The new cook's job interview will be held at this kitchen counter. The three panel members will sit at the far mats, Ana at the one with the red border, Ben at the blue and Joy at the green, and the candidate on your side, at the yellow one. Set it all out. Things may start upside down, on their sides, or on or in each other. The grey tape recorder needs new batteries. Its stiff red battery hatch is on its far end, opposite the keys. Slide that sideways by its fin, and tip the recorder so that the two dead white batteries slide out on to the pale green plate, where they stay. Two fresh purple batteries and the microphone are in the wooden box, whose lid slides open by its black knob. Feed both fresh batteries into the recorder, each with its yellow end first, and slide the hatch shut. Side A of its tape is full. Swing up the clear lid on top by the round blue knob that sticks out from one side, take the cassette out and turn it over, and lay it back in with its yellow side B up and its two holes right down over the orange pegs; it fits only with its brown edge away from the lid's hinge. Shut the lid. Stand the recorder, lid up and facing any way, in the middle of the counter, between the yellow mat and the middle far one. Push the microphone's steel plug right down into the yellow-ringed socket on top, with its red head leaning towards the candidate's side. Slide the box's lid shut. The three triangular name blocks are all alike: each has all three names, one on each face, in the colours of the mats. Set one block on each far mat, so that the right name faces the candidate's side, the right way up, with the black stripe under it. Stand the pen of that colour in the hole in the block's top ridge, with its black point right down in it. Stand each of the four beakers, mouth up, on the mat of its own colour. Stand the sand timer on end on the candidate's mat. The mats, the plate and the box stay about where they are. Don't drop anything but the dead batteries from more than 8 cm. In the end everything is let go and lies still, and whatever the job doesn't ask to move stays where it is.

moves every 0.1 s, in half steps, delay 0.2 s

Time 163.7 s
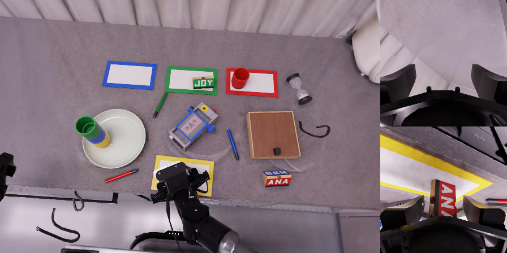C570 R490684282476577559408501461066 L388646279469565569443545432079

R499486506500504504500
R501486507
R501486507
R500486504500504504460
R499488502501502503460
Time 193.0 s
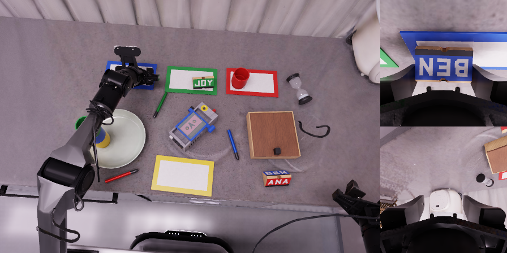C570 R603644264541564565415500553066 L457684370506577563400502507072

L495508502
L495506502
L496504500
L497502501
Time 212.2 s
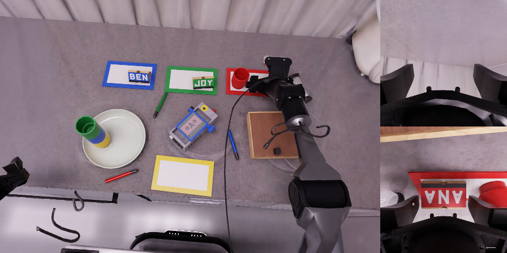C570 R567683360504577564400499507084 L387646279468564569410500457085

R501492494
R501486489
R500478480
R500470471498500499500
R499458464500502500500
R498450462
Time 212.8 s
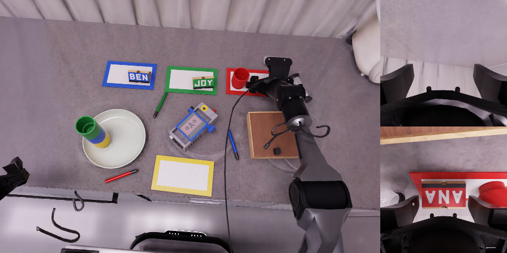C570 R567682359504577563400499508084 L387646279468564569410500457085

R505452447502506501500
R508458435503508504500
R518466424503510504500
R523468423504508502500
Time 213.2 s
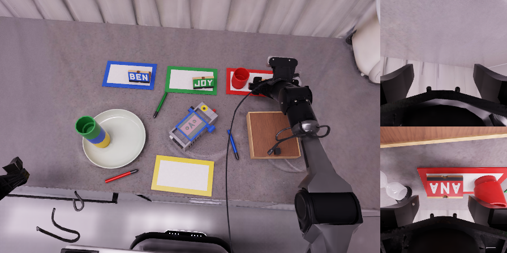C570 R567674353505577563400499509084 L387646279468564569410500457085

R531468422505510503500
R528478447504508502500
R534482447504510502500
R537486440504510502500
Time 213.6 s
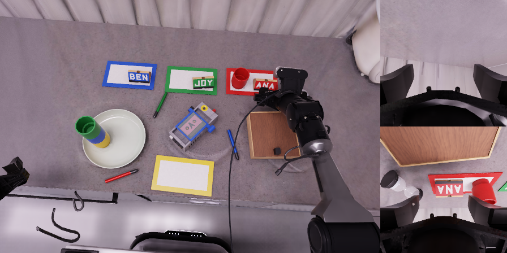C570 R569668340507577564401498512084 L387646279468564569410500457085

R542488425502510501500
R536492444502508501500
R534494443502510501500
R536498438502510501500
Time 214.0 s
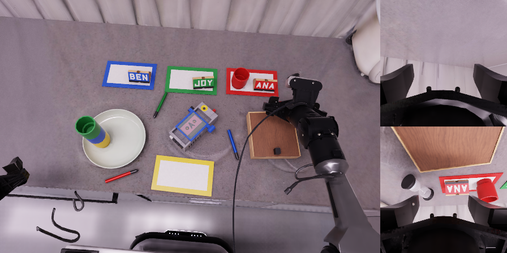C570 R574663329509576565401498517084 L387646279468564569410500457085

R540498426502512501500
R535502446500510500500
R533504445500510500500 L506500501
R535506439500510500500 L514502504499500497500
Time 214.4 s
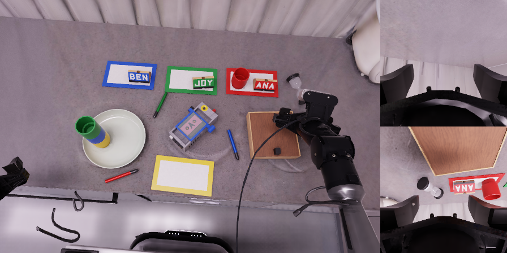C570 R578659318512574566402497521084 L387646279468564569410500457085

R541508427498512499500 L520504505500498496500
R535512446497510501500 L514504502
R533514445496508500500 L530502507499504497500
R533516436496510500500 L546504515498512499500
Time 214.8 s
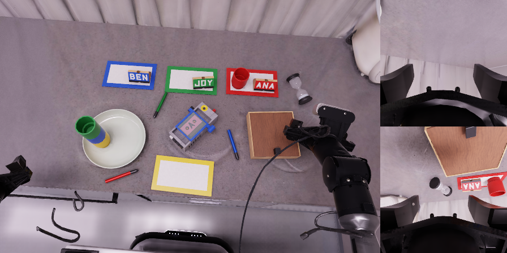C570 R583655308516572568404497526084 L390646280469564570410503457085

R536518424493512501500 L561504520498516499500
R529522443493510501500 L544504514498510499500
R528522447493508501500 L550506517497512501500
R529524443493510501500 L559506521497516501500
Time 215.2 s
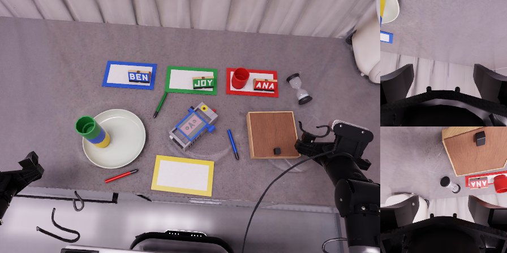C570 R588651297520570569405497531084 L398645283475563573407506463085

R534522432493512501500 L571506527498520504500
R528524447492510503500 L554504521498514504500
R527524448492510503500 L555502524500514504500
R528524447494512504500 L560500526501516507500
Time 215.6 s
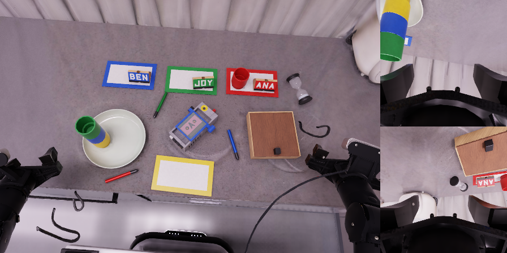C570 R592648286525568569407498536084 L409646287483564575404508472085

R533522440495514502500 L570500531501520507500
R529524454494512504500 L554498526503516508500
R527526462492512503500 L547500527503514508500
R524526469494512504500 L539502525504512511500
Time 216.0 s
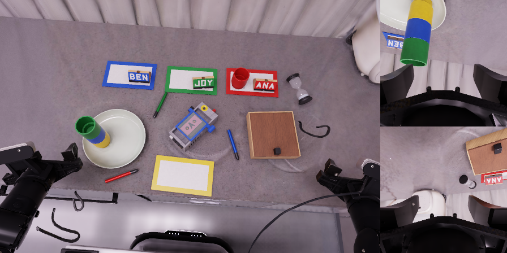C570 R596645276531565569409499542084 L420648291491565576402508481085

R524528472493512506500 L534500523504512511500
R524528478493510506500 L526498519504510511500
R520530485492508507500 L519496516502508510500
R516532494492506507500 L512494512502506510500
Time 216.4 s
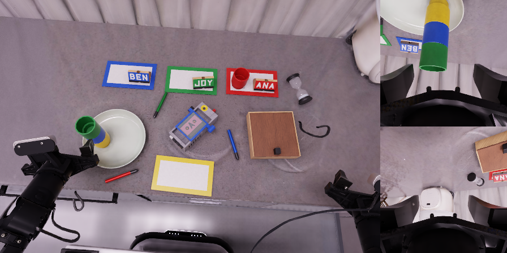C570 R599643268537563569412501547084 L428650295495565576401507488085

R516534499492506507500 L504498511502504510495
R516534499492506507500 L498500508502502510495
R518534500491506509500 L497502507502502510500
R521532499491506509500 L497504507501502512500
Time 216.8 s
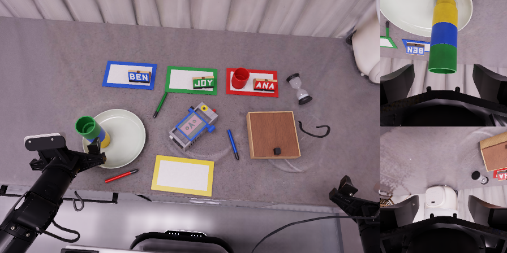C570 R600641265540561568413501550084 L431651297497565576400505492082

R520532500493506510500 L497506507499502511500
R515532505494506508500 L494502504499500511500
R513534510493504510500 L491498500502500510500
R511536514493502510500 L489492499503500508500
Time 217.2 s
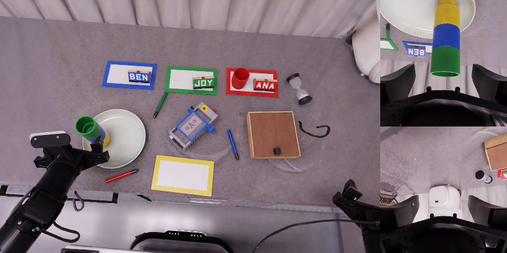C570 R602641263543560567415502552084 L433653298497566575400504492081

R513538515492502512500 L487492498502500510500
R513538515492502512500 L487492498502500510500
R513536515491502509500 L487492498503500508500
R509530513494502508500 L489494499501500507500
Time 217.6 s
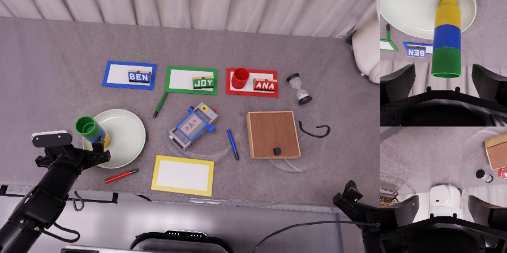C570 R602640262543560567415502553084 L433653299497566575400504493081

R507524512495502506500 L490496498
R506514510 L493496497
R505506504 L495496497
L496496498
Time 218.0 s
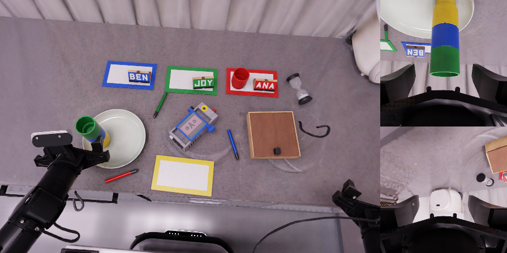C570 R603644263541563565416500554084 L432653299495565576400501493081

L498496499
hold
hold
hold
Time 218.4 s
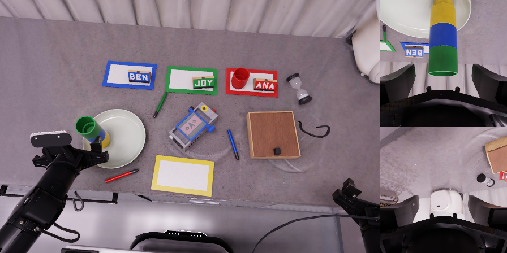C570 R603644264541564565416499554084 L432653299495565576400500493081

hold
L499504511503500499500
L501508521504500497500
L502514528
L504524533
L504528533
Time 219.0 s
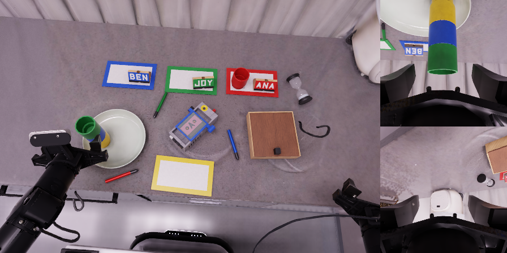C570 R603644264541564565416500554084 L431652300495564577400500493081

L504530533
L503532530
L502532528
L502532528
